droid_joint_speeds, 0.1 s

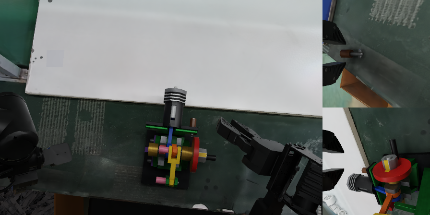R joints -70 -95 92 -154 47 -5 44, 316 -139 142, 50 41 -76, 2 88 48, 31. L joints -124 52 -163 -136 108 70 34, 142 407 -1, -17 47 -86, -93 -36 -1, 36. Camera 203 9 893, 18 2 -98, 9 -100 0

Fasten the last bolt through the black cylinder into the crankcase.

[0.00, 0.00, 0.00, 0.00, 0.00, 0.00, 0.00, 0.70, 0.01, -0.04, 0.00, 0.00, 0.05, -0.02, 0.05, 1.00]
